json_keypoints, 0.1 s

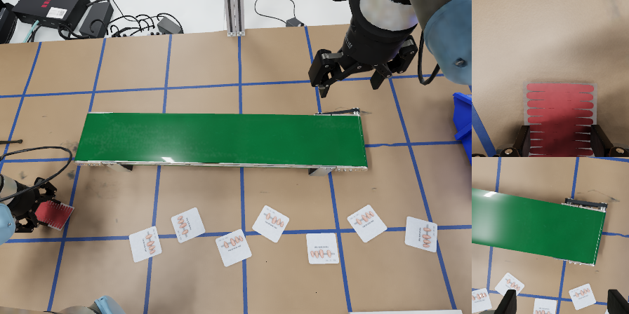R 495 -202 360, 6 -1 -100, 12 -99 2, 87. L 384 527 13, 0 -1 -100, 94 -35 1, 59. Camera 173 -22 811, 41 4 -91, -2 -100 -5
{"right": {"points": [486.9, -201.1, 479.4, 488.3, -149.3, 358.7, 500.9, -255.5, 360.6]}, "left": {"points": [383.8, 527.6, 132.9, 421.5, 512.8, 13.1, 347.2, 540.8, 12.6]}}

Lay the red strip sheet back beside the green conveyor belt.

{"right": {"points": [486.9, -201.1, 479.4, 488.3, -149.3, 358.7, 500.9, -255.5, 360.7]}, "left": {"points": [382.9, 526.5, 132.1, 415.7, 513.6, 12.3, 351.1, 538.0, 11.9]}}
